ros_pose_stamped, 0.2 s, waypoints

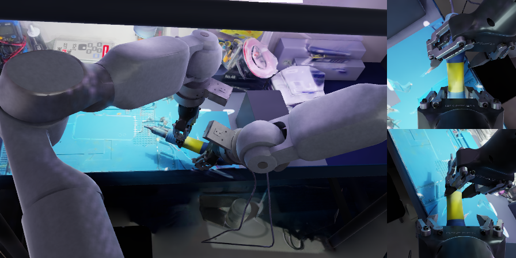R 518 19 69, 56 21 -80, 78 -46 42, 80. L 534 60 69, -2 -3 -100, -87 50 0, 35. Camera -4 212 864, 58 -19 -80, -12 -98 14
right_pose: {position: {x: 0.5183, y: 0.0189, z: 0.0695}, orientation: {x: 0.795, y: 0.517, z: 0.309, w: 0.066}}
right_gripper: {position: 0.0803}
left_pose: {position: {x: 0.5343, y: 0.0599, z: 0.0690}, orientation: {x: 0.500, y: -0.866, z: 0.009, w: 0.016}}
left_gripper: {position: 0.0347}

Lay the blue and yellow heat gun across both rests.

right_pose: {position: {x: 0.5182, y: 0.0191, z: 0.0689}, orientation: {x: 0.793, y: 0.519, z: 0.312, w: 0.065}}
right_gripper: {position: 0.0289}
left_pose: {position: {x: 0.5341, y: 0.0601, z: 0.0690}, orientation: {x: 0.501, y: -0.865, z: 0.010, w: 0.017}}
left_gripper: {position: 0.0005}
